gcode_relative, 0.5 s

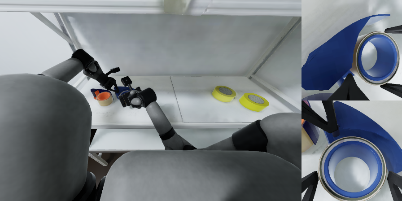R 497 187 48, 64 51 -58, 64 -77 2, 89. L 533 259 64, 7 -53 -84, -67 -65 35, 0. Base. Camera 65 55 445, 71 -1 -70, 0 -100 1

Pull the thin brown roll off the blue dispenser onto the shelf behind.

T1 G91 G1 X6.4 Y8.8 Z-10.1 A0.1 B0.4 C0.2 S88.0
T2 G91 G1 X0.0 Y-0.2 Z-7.1 A0.0 B0.2 C0.0 S0.0
